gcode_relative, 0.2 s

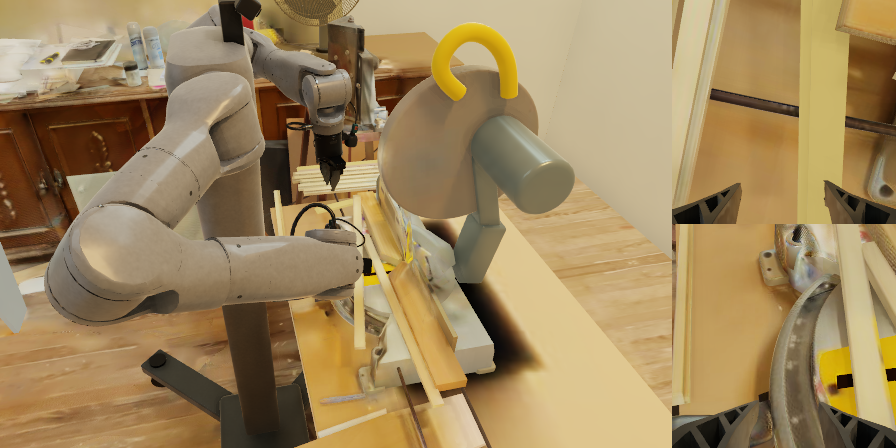R 174 -164 144, 18 72 -67, 97 -25 0, 24. L 231 176 116, 0 -1 -100, 22 -98 1, 33. Camera 24 -890 793, 17 79 -59, 98 -21 0

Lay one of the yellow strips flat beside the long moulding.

T1 G91 G1 X0.0 Y0.0 Z0.0 A0.0 B0.0 C0.0 S24.0
T2 G91 G1 X0.1 Y-14.3 Z-3.8 A0.2 B0.1 C0.0 S33.8
